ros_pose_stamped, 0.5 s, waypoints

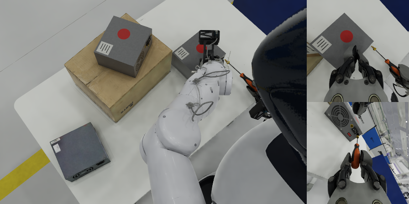R 249 -359 62, 100 0 -1, 1 -57 82, 24. L 417 -291 116, 44 -59 -68, -72 -69 13, 0. Camera 145 224 1082, 27 -23 -93, -66 -76 0
right_pose: {position: {x: 0.2492, y: -0.3590, z: 0.0620}, orientation: {x: 0.630, y: 0.332, z: 0.622, w: 0.326}}
right_gripper: {position: 0.0240}
left_pose: {position: {x: 0.4173, y: -0.2910, z: 0.1162}, orientation: {x: 0.853, y: -0.337, z: 0.339, w: 0.209}}
left_gripper: {position: 0.0000}

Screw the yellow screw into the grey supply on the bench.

right_pose: {position: {x: 0.2486, y: -0.3584, z: 0.0621}, orientation: {x: 0.543, y: 0.460, z: 0.538, w: 0.452}}
right_gripper: {position: 0.0000}
left_pose: {position: {x: 0.4216, y: -0.2922, z: 0.1062}, orientation: {x: 0.853, y: -0.338, z: 0.338, w: 0.208}}
